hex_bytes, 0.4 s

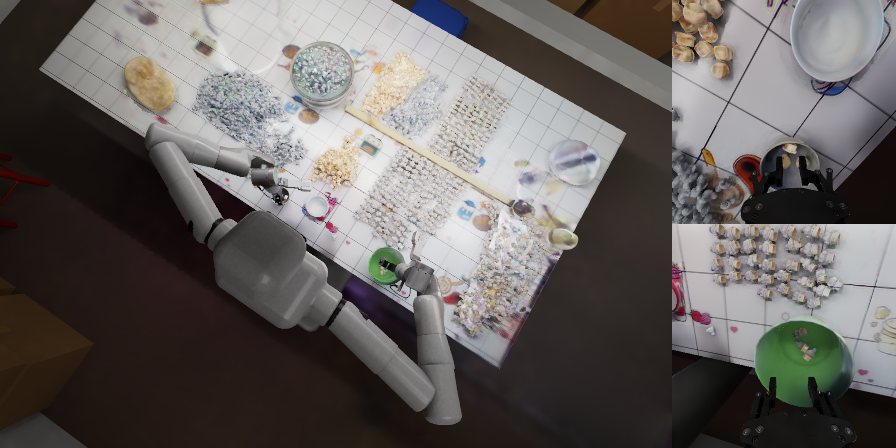R 194 1148 -10, -19 97 13, 86 23 -45, 41. L -235 1266 288, 6 100 -3, 4 -4 -100, 22. Camera 1303, 0 99 13, 100 0 0

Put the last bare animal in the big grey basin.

80080080080080080067A96A94967F7BC80E825B3E
